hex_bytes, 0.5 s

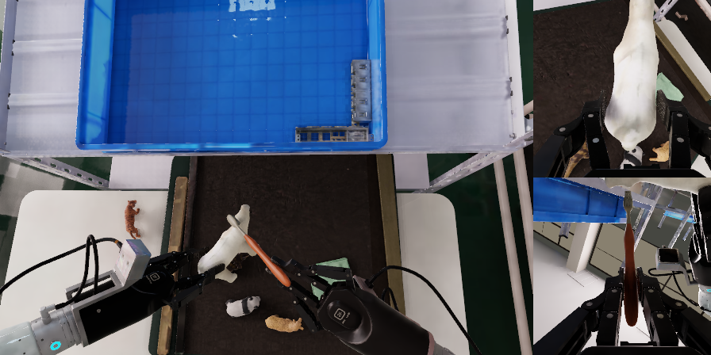R -40 543 -12, -85 -3 52, -50 37 -78, 13. L -173 657 -2, 69 60 41, 70 -43 -57, 50. Camera 895, -10 97 24, 99 10 0

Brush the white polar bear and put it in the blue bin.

82496086092381299FFFF800800800800800800E6C
